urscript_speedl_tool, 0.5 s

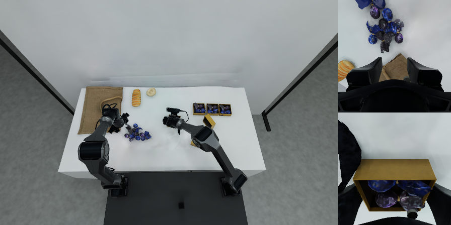R 32 1120 541, 6 90 43, -99 -1 16, 85. L -290 983 442, -3 99 13, -63 8 -77, 47. Camera 1141, 0 88 48, 100 0 0

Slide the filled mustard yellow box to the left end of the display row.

speedl(in_tool([-0.086, -0.070, 0.040, -0.06, 0.00, -0.16]), a=5) # right
rq_move(43) # right
speedl(in_tool([0.000, 0.000, 0.000, 0.00, 0.00, 0.00]), a=5) # left
rq_move(132) # left
